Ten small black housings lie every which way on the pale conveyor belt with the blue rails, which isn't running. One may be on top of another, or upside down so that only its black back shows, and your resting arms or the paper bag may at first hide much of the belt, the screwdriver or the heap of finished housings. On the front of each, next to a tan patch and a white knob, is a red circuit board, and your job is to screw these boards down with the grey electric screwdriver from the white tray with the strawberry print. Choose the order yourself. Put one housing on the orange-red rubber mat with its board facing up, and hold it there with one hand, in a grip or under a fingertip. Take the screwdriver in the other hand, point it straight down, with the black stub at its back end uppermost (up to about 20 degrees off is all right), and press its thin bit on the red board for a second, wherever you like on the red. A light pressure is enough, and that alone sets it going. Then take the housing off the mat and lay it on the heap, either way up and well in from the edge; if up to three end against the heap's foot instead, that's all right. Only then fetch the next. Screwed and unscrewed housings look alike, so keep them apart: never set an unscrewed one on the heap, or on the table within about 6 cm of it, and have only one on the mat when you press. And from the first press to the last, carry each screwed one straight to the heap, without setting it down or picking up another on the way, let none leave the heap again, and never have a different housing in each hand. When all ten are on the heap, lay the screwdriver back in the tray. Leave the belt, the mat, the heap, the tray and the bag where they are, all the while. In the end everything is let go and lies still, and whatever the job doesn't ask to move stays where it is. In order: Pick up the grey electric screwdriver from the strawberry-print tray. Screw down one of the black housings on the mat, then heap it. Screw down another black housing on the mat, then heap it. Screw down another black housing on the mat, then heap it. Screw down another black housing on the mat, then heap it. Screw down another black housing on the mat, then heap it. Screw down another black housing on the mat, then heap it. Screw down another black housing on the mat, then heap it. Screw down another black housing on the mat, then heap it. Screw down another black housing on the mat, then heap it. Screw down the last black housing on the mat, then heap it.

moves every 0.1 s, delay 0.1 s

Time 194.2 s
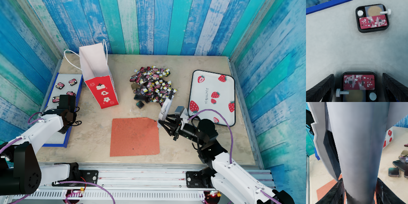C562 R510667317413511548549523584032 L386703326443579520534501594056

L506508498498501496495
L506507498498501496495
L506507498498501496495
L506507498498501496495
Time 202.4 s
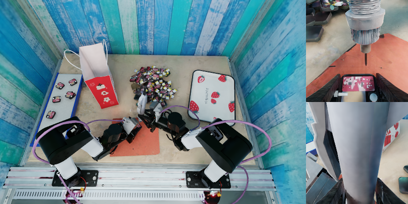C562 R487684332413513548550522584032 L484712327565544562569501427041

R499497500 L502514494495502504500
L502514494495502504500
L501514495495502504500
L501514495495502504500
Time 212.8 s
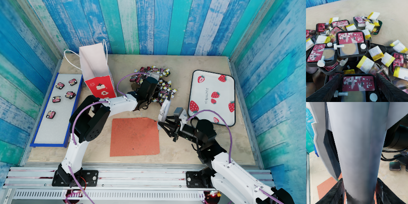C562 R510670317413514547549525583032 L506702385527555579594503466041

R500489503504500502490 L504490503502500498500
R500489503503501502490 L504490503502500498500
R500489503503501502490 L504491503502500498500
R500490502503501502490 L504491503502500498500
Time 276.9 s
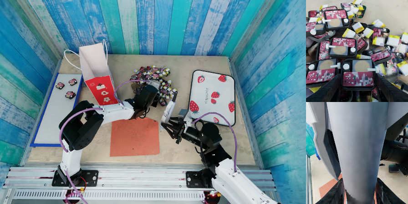C562 R513666314414511550551524583032 L505700371531558575591504460041

R501501496 L500485511506496495500
R500501496 L500485511506497495500
R500500496 L500485511506497495500
R500500496 L500485511506497495500
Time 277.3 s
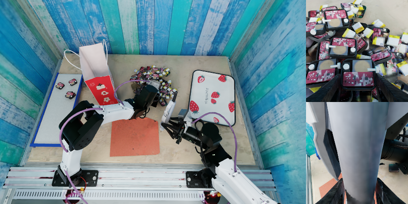C562 R513667314414511550551524583032 L505700371531558575591504460041

R500500496 L500485511506497495500
R500500496 L500485511506497495500
R500500496 L500485511506497495500
R500500496 L501485509506497495500
R500500497 L502487507505498496500
L502489505504498496500
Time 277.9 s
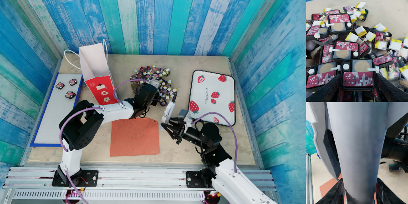C562 R513667314413511549550523583032 L505699372531556577592503461041

L502490505503498497500
L502490504503498497500
L502490504503499497500
L502490504503499497500
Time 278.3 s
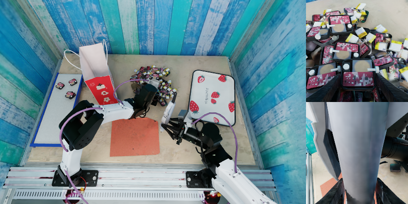C562 R513667313413511548549523584032 L505699372531556577592503461041

L502490504503499497522
L502490504503499497522
L502490504503498497512
L502491504503499497500
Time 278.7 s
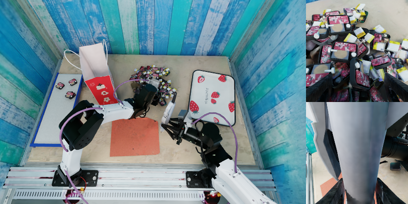C562 R513667313413511548549523584032 L505699373531555577592503461061

L501492504503499498500
L501492503502499498500
L501473499
L501454495499501499500
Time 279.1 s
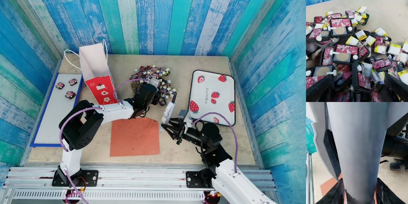C562 R513667313413511548549523584032 L505698373531554578593502462061

L494450483496503500500
L489442473495505499500
L486444467494506498500
L482459461492508499500
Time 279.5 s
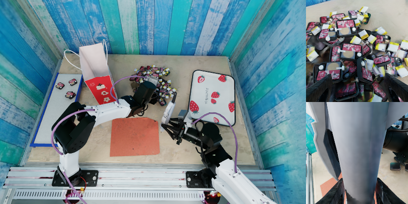C562 R513667313413511548549523584032 L502690370530558576592503462061

L477479455489508502500
L474490452488509503500
L472489453489509503500
L472484455491509502500
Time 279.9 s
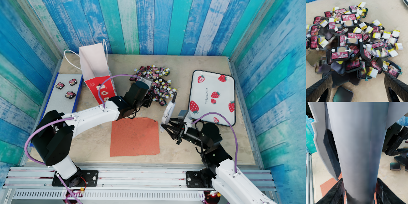C562 R513667313413511548549523584032 L494684359532564570590502457061

L472481457492509501500
L471482458493509501500
L469485458493509501500
L468488459494509501500
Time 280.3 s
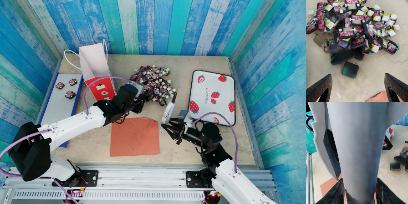C562 R513667313413511548549523584032 L484681349533569564589500454061

L467490460495509501500
L466490462495509500500
L468491464496509500500
L467492466497509499500
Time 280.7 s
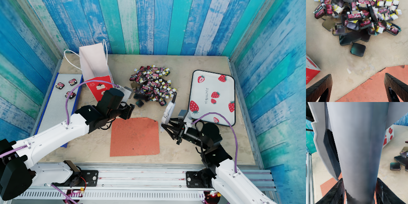C562 R513667313413511548549523584032 L472679341534572560588499452061

L466493466499509499500
L467495468499508499500
L467494471502508498500
L467495474504508498500
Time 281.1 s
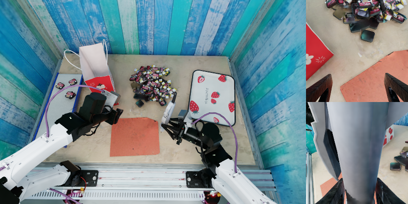C562 R513667313413511548549523584032 L459678334535572560587498451061

L469496476504508498500
L470493482508507498500
L470491488511506498500
L474492491512506499500
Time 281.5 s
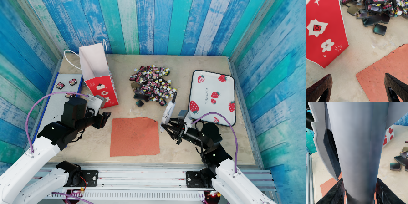C562 R513667313413511548549523584032 L447678331535568564588499453061

L475489498513505499500
L477487504515505499500
L476486508516504499500
L477484512515504500500
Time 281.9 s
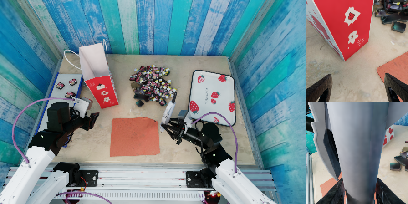C562 R513667313413511548549523584032 L433679331530564571591503459061

L478482515514504500500
L476482518514503501500
L489484513511505500500
L490485516510506500500
